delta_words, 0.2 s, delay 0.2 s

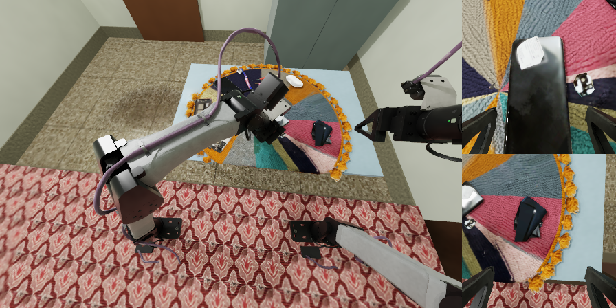R 368 287 178, 1 89 46, 100 1 -4, 88. L 130 418 277, 48 80 37, 60 0 -80, 86. Camera 459, -2 93 36, 100 2 0

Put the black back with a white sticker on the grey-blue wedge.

R down 1 tipaway 0 open 1 L left 4 down 20 away 1 tipnear 2 cw 1 tipleft 2 open 1
